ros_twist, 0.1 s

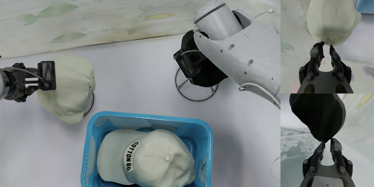R 579 -219 294, 30 -24 -92, 89 41 18, 17. L 542 271 234, 27 -38 -89, -95 7 -32, 16. Camera 193 41 1269, 26 -4 -96, -14 -99 0

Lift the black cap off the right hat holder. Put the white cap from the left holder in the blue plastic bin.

right_twist: {linear: {x: 0.000, y: 0.000, z: 0.000}, angular: {x: 0.00, y: 0.00, z: 0.00}}
right_gripper: {position: 0.000}
left_twist: {linear: {x: -0.020, y: 0.079, z: 0.144}, angular: {x: 0.25, y: -0.12, z: -0.08}}
left_gripper: {position: 0.000}
